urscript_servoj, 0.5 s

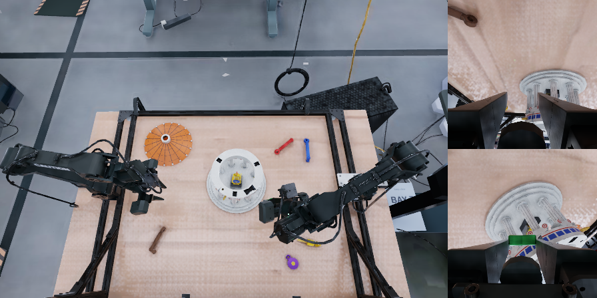R joints 28 89 60 -45 38 102, -59 -131 142, 43 48 -76, -29 87 39, 34. L joints -5 43 33 -43 3 -3, -32 237 149, -10 -59 -80, 99 -7 -7, 37. Camera -265 1 1040, 41 3 -91, 1 -100 -2
servoj([0.4945, 1.5597, 1.0514, -0.7782, 0.6594, 1.7815]) # right
rq_move(148) # right
servoj([-0.0949, 0.7577, 0.5842, -0.7418, 0.0497, -0.0463]) # left
rq_move(136) # left

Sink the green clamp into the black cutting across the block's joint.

servoj([0.4823, 1.6442, 1.1360, -0.7964, 0.7853, 1.6236]) # right
rq_move(253) # right
rq_move(135) # left
